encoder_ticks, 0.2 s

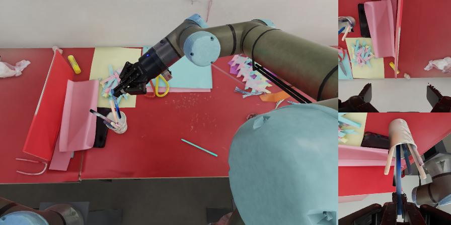R joints 101 -73 105 -90 -30 -116, 388 129 197, -44 80 -42, -90 -41 15, 8. L joints 73 -126 113 -103 -83 -14, 372 380 406, 45 1 -89, 1 100 1, 87. Camera 70 -22 754, 41 -1 -91, -2 -100 1
3196,1215,3246,1024,1707,723,8,2875,614,3328,879,1109,1889,87

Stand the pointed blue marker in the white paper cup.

3197,1226,3257,1004,1707,723,0,2875,614,3328,879,1109,1889,87
